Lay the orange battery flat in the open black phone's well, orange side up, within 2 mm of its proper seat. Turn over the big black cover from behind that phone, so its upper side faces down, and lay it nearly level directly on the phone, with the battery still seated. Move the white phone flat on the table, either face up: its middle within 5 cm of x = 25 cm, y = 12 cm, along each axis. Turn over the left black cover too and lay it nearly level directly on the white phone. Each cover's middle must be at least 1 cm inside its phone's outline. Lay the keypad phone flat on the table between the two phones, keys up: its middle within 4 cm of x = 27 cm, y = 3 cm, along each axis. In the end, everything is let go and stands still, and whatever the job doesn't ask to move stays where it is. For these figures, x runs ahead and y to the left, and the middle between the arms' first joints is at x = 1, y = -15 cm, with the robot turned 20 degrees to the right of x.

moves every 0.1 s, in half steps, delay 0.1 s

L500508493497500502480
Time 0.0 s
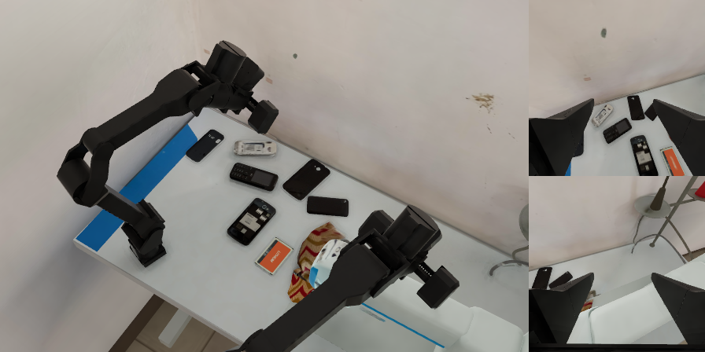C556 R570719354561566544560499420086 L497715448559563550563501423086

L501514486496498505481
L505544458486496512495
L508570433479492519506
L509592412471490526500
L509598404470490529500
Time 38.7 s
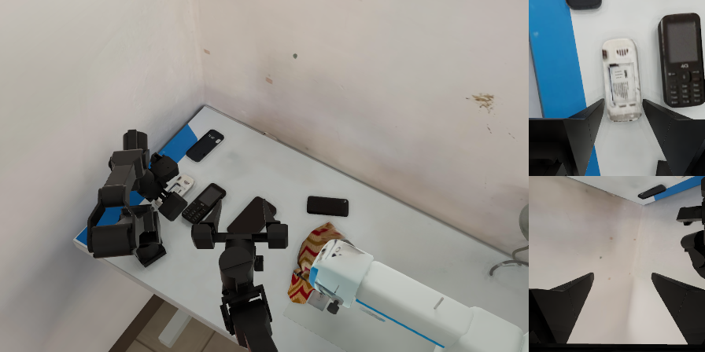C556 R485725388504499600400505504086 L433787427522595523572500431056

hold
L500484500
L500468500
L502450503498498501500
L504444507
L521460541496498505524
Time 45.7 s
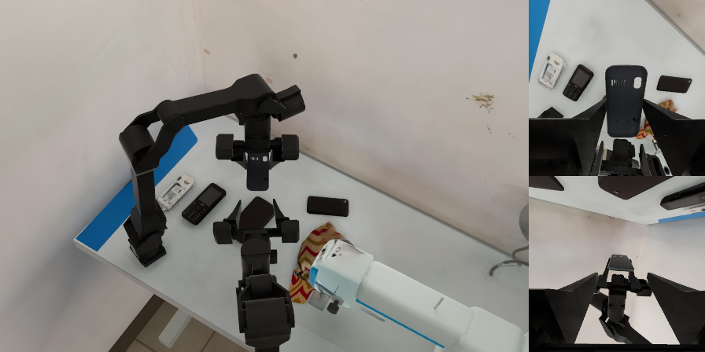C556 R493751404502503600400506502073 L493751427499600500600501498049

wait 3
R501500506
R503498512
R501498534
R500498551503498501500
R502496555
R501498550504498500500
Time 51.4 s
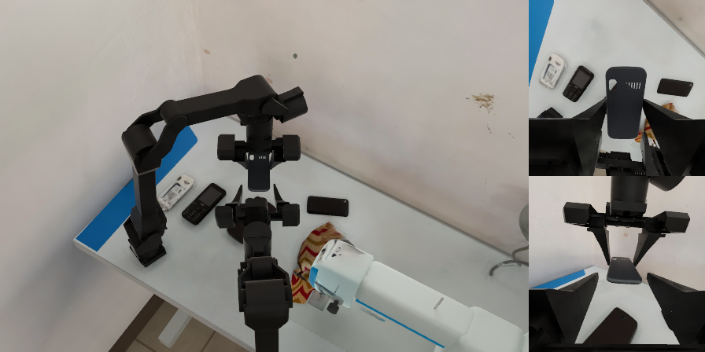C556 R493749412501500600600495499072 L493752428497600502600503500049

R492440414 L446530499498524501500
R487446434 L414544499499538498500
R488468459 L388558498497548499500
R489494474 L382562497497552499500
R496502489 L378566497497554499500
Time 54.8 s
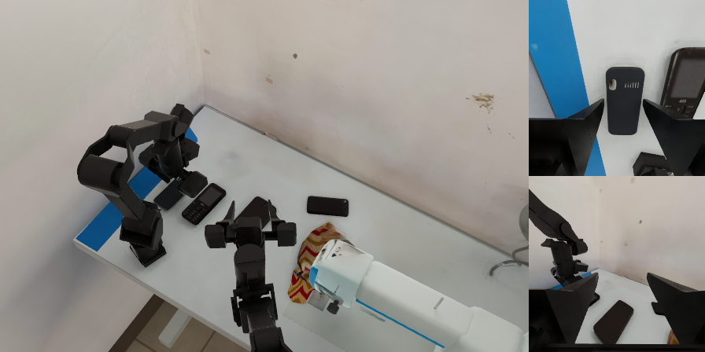C556 R490738395501500600600495499072 L439783436499600501579501439057

L500424500
L501424497499500498518
L501436497499500498518
L500464500500500500507
L500484500
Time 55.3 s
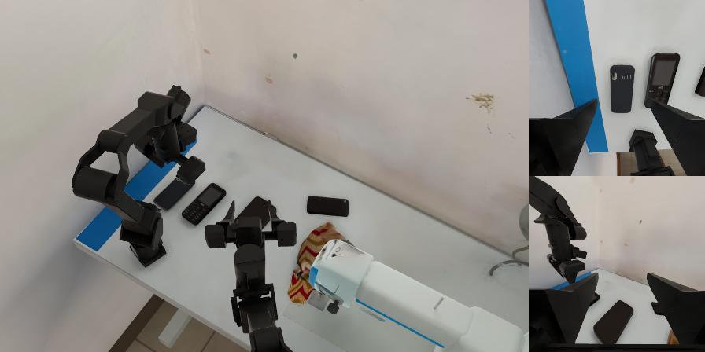C556 R490738395501500600600495499072 L439768435499600500579501439076

hold
hold
hold
hold
hold
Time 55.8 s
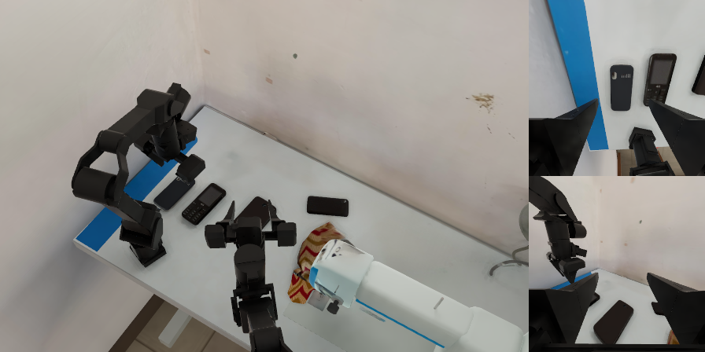C556 R490738395501500600600495499072 L439767435499600500579501439074

hold
hold
hold
hold
hold
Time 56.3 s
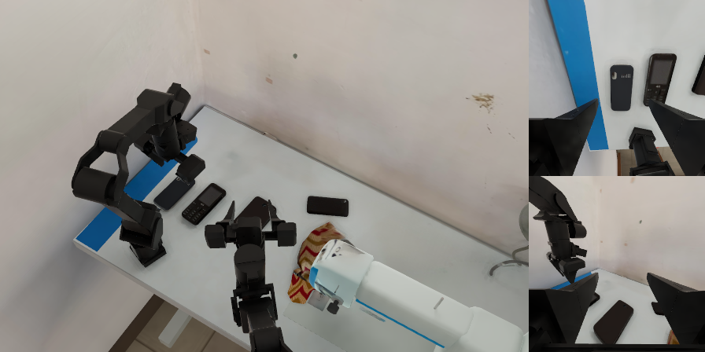C556 R490738395501500600600495499072 L439767435499600500579501439074

hold
hold
hold
hold
hold
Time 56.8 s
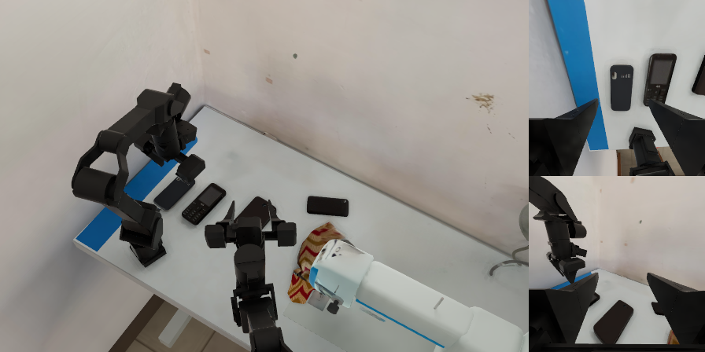C556 R490738395501500600600495499072 L439767435499600500579501439074

done
